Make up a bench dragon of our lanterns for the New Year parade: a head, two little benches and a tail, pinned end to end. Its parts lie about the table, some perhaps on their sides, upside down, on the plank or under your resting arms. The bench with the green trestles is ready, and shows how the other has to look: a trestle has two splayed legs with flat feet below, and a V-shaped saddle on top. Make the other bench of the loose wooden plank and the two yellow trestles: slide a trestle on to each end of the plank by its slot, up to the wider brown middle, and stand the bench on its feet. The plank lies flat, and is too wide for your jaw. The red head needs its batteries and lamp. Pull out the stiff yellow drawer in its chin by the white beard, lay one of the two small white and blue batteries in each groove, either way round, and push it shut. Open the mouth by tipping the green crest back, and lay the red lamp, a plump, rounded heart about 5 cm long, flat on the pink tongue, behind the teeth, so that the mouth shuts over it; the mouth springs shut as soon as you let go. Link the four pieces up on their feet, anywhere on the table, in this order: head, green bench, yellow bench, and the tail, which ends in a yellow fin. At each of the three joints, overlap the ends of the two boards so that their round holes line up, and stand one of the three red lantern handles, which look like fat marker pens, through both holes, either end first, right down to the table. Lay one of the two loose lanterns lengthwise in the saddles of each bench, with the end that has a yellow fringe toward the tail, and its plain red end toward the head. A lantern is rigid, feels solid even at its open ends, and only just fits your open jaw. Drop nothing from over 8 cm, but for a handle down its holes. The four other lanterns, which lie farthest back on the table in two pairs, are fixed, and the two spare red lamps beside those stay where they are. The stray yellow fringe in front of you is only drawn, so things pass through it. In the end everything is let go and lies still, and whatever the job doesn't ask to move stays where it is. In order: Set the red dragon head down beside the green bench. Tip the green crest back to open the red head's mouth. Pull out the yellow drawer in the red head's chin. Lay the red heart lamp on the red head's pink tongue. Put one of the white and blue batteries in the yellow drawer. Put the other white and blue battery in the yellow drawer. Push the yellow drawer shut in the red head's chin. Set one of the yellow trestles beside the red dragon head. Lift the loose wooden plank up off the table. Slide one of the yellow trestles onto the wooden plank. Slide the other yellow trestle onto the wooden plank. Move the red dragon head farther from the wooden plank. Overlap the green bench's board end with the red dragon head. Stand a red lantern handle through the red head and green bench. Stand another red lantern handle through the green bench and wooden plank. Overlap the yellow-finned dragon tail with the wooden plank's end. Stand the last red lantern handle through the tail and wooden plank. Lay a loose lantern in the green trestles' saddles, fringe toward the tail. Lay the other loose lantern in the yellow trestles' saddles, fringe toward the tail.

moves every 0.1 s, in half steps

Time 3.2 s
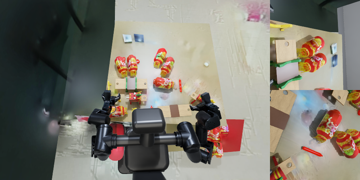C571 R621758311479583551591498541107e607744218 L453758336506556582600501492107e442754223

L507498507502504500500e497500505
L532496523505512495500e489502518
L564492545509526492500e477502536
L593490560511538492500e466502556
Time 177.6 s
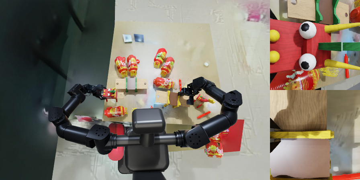C571 R605795338470595504405470512012e638688282 L435788338562578497496499400076e390703266

L500556500
L499572494
L497574494
L497572496
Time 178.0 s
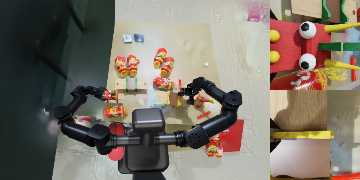C571 R605795338470595504405470512012e638688282 L435801339562578497496500400076e394710270

L499572496
L499564496
L499556496
L497540496
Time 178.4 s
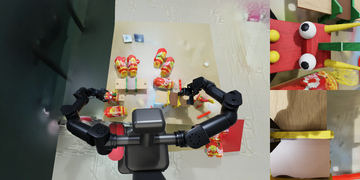C571 R605795338470595504405470512012e638688282 L435812338562578497496499400076e399717274

L497530496
L497516496
L499508496
L500502498498500502514
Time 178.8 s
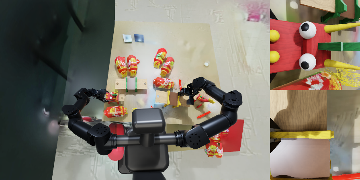C571 R605795338470595504405470512012e638688282 L435815338562579497497499400076e401719275

L500502498498500502514
L500502498500500500512
L495504497
L495504497
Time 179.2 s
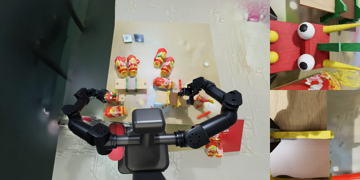C571 R605795338470595504405470512012e638688282 L435815338562578497496499400089e401719275

L497504496
L500502498
L480476499
L460450500
L462414506
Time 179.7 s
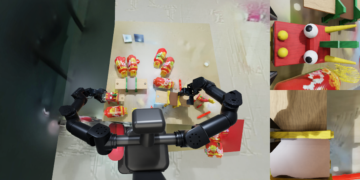C571 R605795338470595504405470512012e638688282 L430808337561579496497498400089e398715273

L483392507
L497428509
L501474506
L504498499
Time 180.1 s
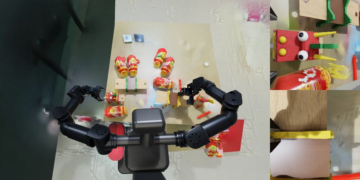C571 R605795338470595504405470512012e638688282 L428797339562579497497499400089e393708269

hold
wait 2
L513478506509512507493
L524458512518524511493
L532444521522528511495
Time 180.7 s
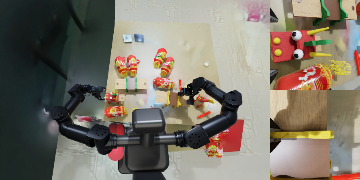C571 R605795338470595504405470512012e638688282 L431793339557582496485505401083e392705269

L532446521520528513500
L531454519518526511492
L529460518515522508492
L533464519516524510495
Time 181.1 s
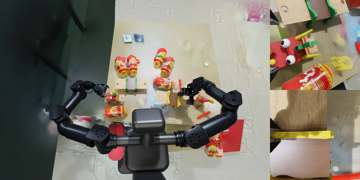C571 R605795338470595504405470512012e638688282 L437785343549587497467515407076e391702270

L542464524518530513500
L545470525516528512493
L542476522511524508493
L544482523511526508493
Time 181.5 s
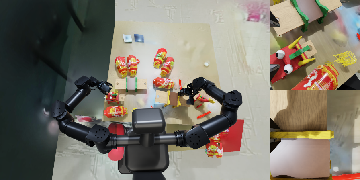C571 R605795338470595504405470512012e638688282 L445780347540592497448520417069e393702274

L551484526514528510500
L549488527514528510493
L546492523512526510494
L542500522510524511491
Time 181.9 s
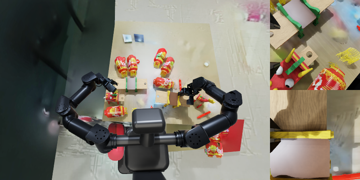C571 R605795338470595504405470512012e638688282 L453778351533594498433522429062e397703281

L542504522508526509494
L544508523508528511494
L547512527510530513500
L542516522508528511491
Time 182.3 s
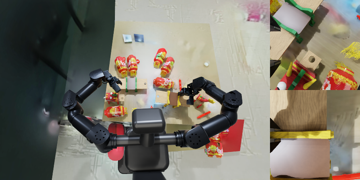C571 R605795338470595504405470512012e638688282 L463780356524597498417519448053e405705290

L535518519506524509493
L533528519506526511495
L540534522506532513500
L535536519506528513492
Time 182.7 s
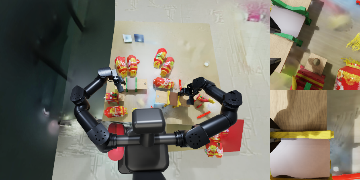C571 R605795338470595503405470512012e638688282 L470786360515599499407513467046e415707299

L527532516504524512493
L522536511502526510495
L522534513504524510500
L518530509502520510500
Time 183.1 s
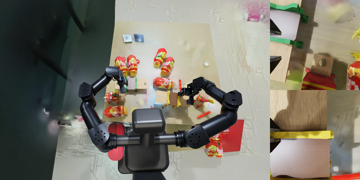C571 R605795338470595503405470512012e638688282 L475793362507600499401507484040e425708304

L509516505501510506500
L507514505501508504493
L505518507501510504493
L509516505501512504495
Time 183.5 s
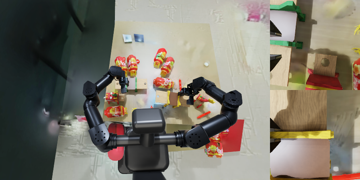C571 R605795338470595503405470512012e638688282 L477797363504600499400504492034e431709307

L507512505501510504500
L505512503501508504500
L507512503501506504500
L505510503501506504500
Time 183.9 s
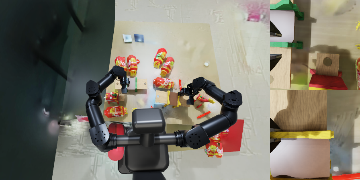C571 R605795338470595503405470512012e638688282 L478799364501600500400501497033e435709308

L507510503500508502500
L502506502
hold
hold
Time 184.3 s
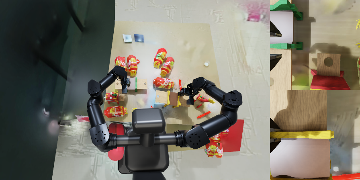C571 R605795338470595503405470512012e638688282 L478800364501600500400501500033e437710309

hold
L498524500
L500548500
L501558494
L501554494
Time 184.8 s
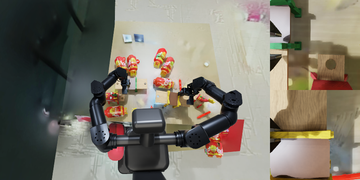C571 R605795338470595503405470512012e638688282 L478809365501600500400501500033e442712309

L499536496
L499524496
L500512498
L499506496
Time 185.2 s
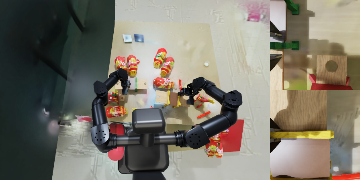C571 R605795338470595503405470512012e638688282 L478813364500600500400500500033e445714310

L499502496500500500467
L501502496500500500467
L502502498498500500480
L502502498498500500489
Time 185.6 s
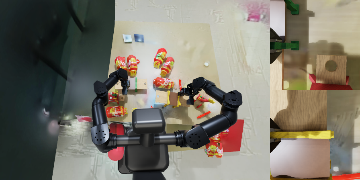C571 R605795338470595503405470512012e638688282 L478813364500600500400500500012e445714309

L502502498500500500489
L500502498500500500489
L500482498
L500462498
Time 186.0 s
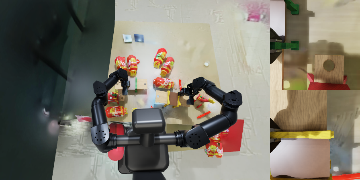C571 R605795338470595503405470512012e638688282 L478812363500600499400500500012e444714309

L501438504
L504422510
L504448512
L504478512
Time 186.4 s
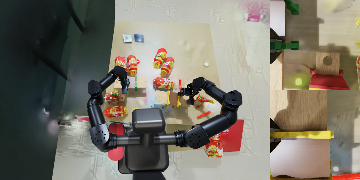C571 R605795338470595503405470512012e638688282 L478801363500600499400500500012e437709309

L503494506
L503496504
L503496504
L501496504
L499496504
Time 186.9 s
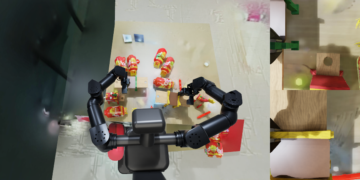C571 R605795338470595503405470512012e638688282 L478801364500600499400500500012e437709309

hold
hold
L506498499e498498500
L522496499504502499490e494494501
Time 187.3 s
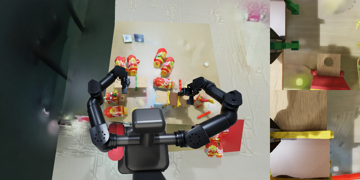C571 R605795338470595503405470512012e638688282 L478800364500600499400500500012e437709309

L541494491508504499490e490488502
L557492477510506496490e486482502
L562494460508506497490e484476503
L561500438504504499490e486474504
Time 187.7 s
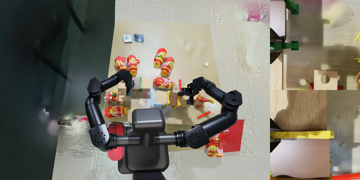C571 R605795338470595503405470512012e638688282 L491799359503600506400503502012e434705310

L552506417e484472503
L537510399496502501490e482472501
L519512390492500501490e480472499
L501510392492498503490e482474499
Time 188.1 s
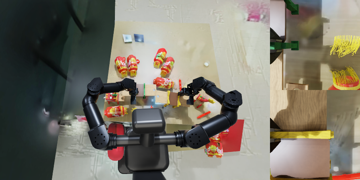C571 R605795338470595503405470512012e638688282 L498800342503600504400503501012e431700310

L492508400493498505490e484476499
L487506421493498505490e490482500
L488504451494498503490e494490499
L493502481e498496500
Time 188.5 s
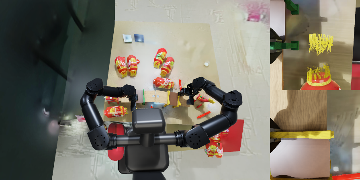C571 R605795338470595503405470512012e638688282 L497802326501600500400501498012e429697310

L497502494
hold
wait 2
L498526500
L496550501
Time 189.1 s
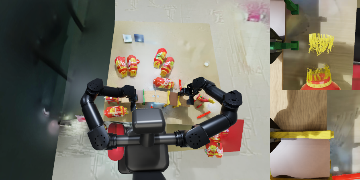C571 R605795338470595503405470512012e638688282 L497804326501600500400501498012e429697310

L479548495
L467534493
L471524498
L484522501
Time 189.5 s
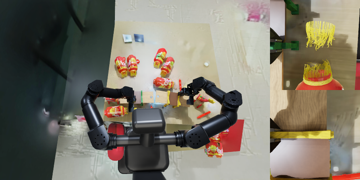C571 R605795338470595503405470512012e638688282 L492811326501600500400501498012e429700309

L494514499
L498506498
hold
hold
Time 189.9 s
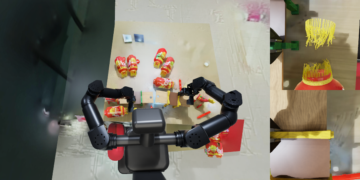C571 R605795338470595503405470512012e638688282 L492812326501600500400501498012e429701309

L500502498500500502514
L500502498500500502514
L500502498500500500511
hold
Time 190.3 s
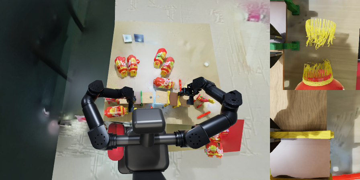C571 R605795338470595503405470512012e638688282 L492812326500600500400500498024e429701309

hold
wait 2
L500480500
L500458500
L501440506
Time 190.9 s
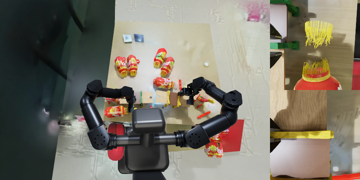C571 R605795338470595503405470512012e638688282 L492807325500600499400500498024e427698309

L501434506
L501426506
L501420504
L503448506
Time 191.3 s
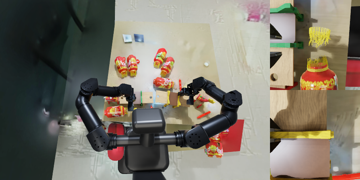C571 R605795338470595503405470512012e638688282 L492793325500600500400500498024e423691308

L503482506
hold
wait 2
R483508505500500502490e492498515
R453528512e474494543
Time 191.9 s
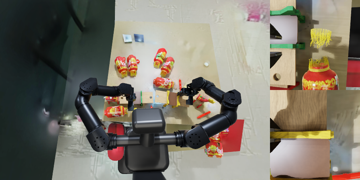C571 R604796338470595504406470513012e637688283 L492792326500600500400500498024e422690308

R442538517500502500490e459486561
R459528513e464486552
R489512506e482492525
hold
